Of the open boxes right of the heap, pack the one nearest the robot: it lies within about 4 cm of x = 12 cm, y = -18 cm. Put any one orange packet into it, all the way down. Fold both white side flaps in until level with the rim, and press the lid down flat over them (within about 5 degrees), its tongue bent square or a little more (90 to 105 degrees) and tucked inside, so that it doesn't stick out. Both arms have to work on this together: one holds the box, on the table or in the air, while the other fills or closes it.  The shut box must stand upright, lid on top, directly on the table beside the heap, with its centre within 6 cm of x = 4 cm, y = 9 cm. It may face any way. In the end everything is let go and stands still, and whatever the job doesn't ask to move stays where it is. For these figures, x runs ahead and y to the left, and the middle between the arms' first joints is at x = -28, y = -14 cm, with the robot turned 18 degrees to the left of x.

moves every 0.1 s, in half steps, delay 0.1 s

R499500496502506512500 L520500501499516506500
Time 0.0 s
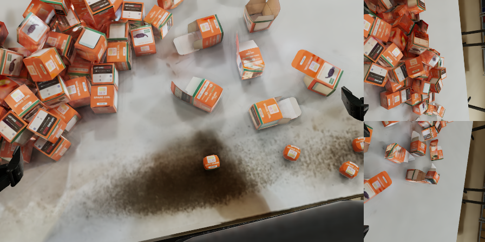C574 R579656316464559572589500545108e592650201 L421656289509557581600499490107e451652179

R497500493502512527500 L540498502498532512500
R497504490500516530495 L551502499498538514494
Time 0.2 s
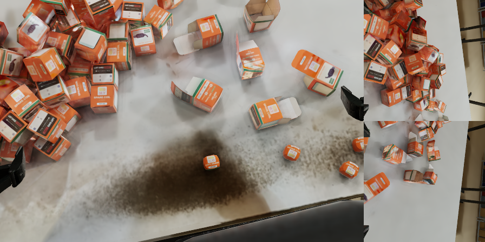C574 R578656316462556574590504543108e589650200 L424656289513558581599502483107e449651178

R499502492500518530495e484492469 L551504497498536514494
R499504490498520528494 L551508497498536514492e441472475
